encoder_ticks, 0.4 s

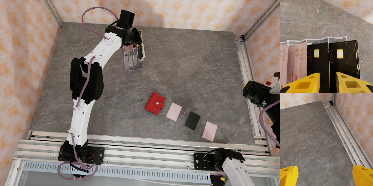R joints -12 47 58 -47 6 4, 252 -372 281, 77 -26 -58, -32 -95 0, 66. L joints -13 140 125 -33 6 -37, 599 101 103, 60 -28 -75, 15 -88 45, 19. Camera 8 51 780, 37 1 -93, 6 -100 1
1915,2577,2706,1514,2114,2098,66,1896,3639,3469,1671,2114,1624,19

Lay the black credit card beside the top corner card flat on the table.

1915,2577,2706,1514,2114,2098,66,1899,3646,3460,1678,2116,1625,20
